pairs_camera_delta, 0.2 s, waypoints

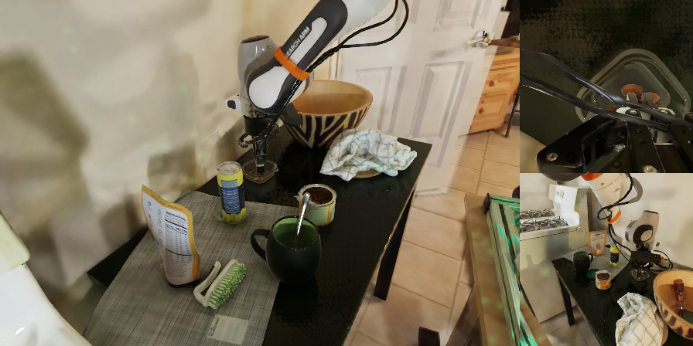R 1 -16 947, 4 83 55, 10 55 -83, 10. Camera 540, -5 -84 -55

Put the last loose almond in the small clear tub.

position x=-4 y=+2 z=-2 rotation rx=-0.6 ry=-0.8 rz=-0.9 grip=-10
